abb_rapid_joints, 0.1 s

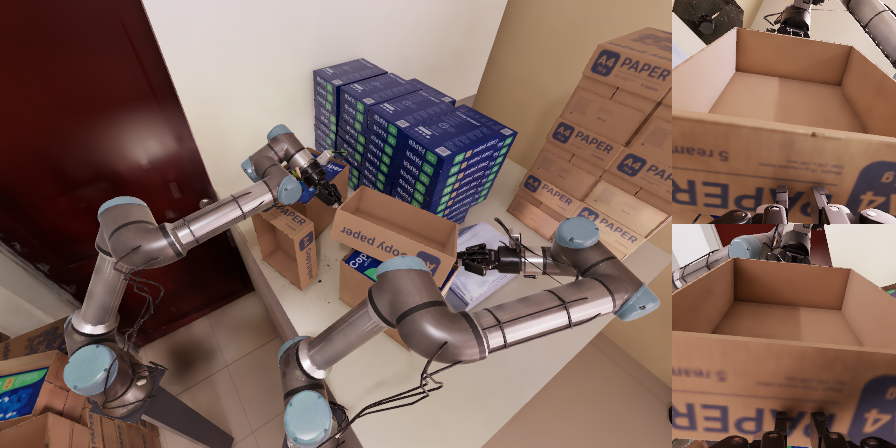R joints 25 -50 41 -14 -61 30, 444 -633 382, 10 93 -34, 93 -21 -30, 20. L joints 49 -52 49 -105 -148 -147, 534 -289 427, -44 -74 -50, -84 15 51, 20. Camera -150 -406 1120, 66 13 -74, 19 -98 0
T_ROB_R: MoveAbsJ [25.0,-49.7,40.9,-13.8,-60.8,30.2], vmax, fine, tool0;
T_ROB_R: g_MoveTo 20.1;
T_ROB_L: MoveAbsJ [48.8,-51.6,48.7,-105.0,-147.9,-147.3], vmax, fine, tool0;
T_ROB_L: g_MoveTo 20.1;

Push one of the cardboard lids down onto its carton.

T_ROB_R: MoveAbsJ [25.9,-48.5,38.7,-7.2,-62.4,39.7], vmax, fine, tool0;
T_ROB_R: g_MoveTo 20.0;
T_ROB_L: MoveAbsJ [50.5,-49.7,45.7,-104.2,-156.1,-158.0], vmax, fine, tool0;
T_ROB_L: g_MoveTo 20.3;
